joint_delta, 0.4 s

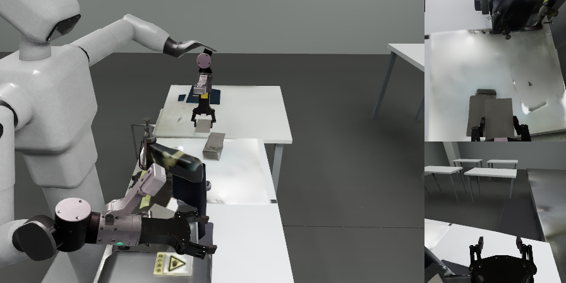R joints -7 18 31 -125 10 49 40, 463 -330 282, 92 26 -31, 27 -96 0, 71. L joints -107 71 128 -83 -29 1 -68, 393 374 137, -2 -31 -95, -100 3 2, 62. Camera 506 -770 790, -6 84 -54, 100 7 0

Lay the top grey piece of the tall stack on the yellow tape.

L442559493436525531458493
